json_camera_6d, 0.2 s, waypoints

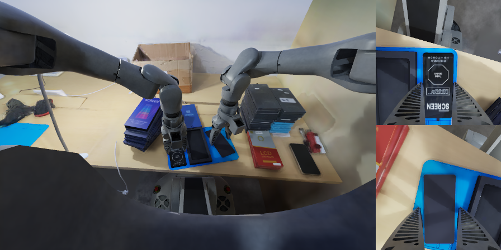R 159 74 756, 0 68 74, -91 30 -28, 86. L -54 120 716, 0 68 73, -98 14 -13, 68. Base. Head 0 47. Camera 624, 0 -68 -73
{"right": {"position": [0.159, 0.074, 0.756], "rotation": [0.411, 0.674, -0.614, -0.911, 0.301, -0.280], "gripper": 0.086}, "left": {"position": [-0.054, 0.120, 0.716], "rotation": [0.192, 0.720, -0.666, -0.981, 0.144, -0.127], "gripper": 0.068}, "base": [0.000, 0.000, 0.000], "head": [0.000, 0.817]}

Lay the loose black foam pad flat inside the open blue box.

{"right": {"position": [0.159, 0.075, 0.757], "rotation": [0.409, 0.669, -0.621, -0.912, 0.294, -0.285], "gripper": 0.086}, "left": {"position": [-0.055, 0.121, 0.716], "rotation": [0.196, 0.718, -0.668, -0.981, 0.144, -0.134], "gripper": 0.063}, "base": [-0.001, 0.000, 0.000], "head": [0.000, 0.814]}
